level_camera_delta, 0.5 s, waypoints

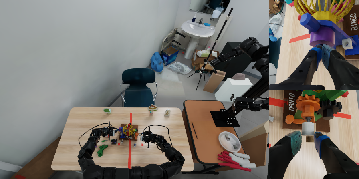R 53 1148 404, -68 61 41, 6 -51 86, 16. L -155 1143 450, 81 49 33, -1 57 -82, 0. Camera 1273, -1 78 62, 100 1 0

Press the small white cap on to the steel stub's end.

R499500502500501500484 L500500500500500500500
